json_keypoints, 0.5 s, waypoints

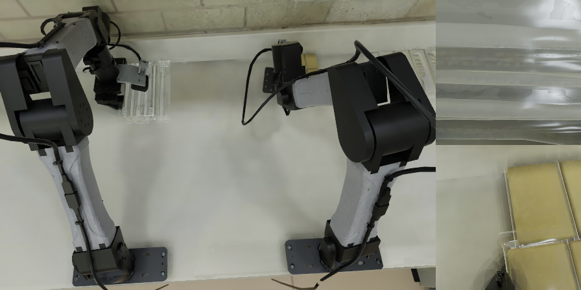R 477 -180 14, 70 -10 -71, -15 -99 -1, 0. L 449 274 13, 0 3 -100, -100 1 0, 84. Camera -12 7 702, 39 0 -92, -5 -100 -2
{"right": {"points": [393.4, -168.6, 98.7, 478.7, -170.4, 13.7, 475.8, -190.2, 13.6]}, "left": {"points": [448.9, 269.8, 133.1, 397.0, 274.2, 13.2, 500.8, 273.3, 13.1]}}

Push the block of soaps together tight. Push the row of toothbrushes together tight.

{"right": {"points": [389.2, -175.3, 101.0, 473.4, -176.3, 14.8, 470.7, -196.2, 14.8]}, "left": {"points": [444.7, 260.6, 137.6, 393.2, 260.6, 17.2, 498.0, 260.9, 18.0]}}
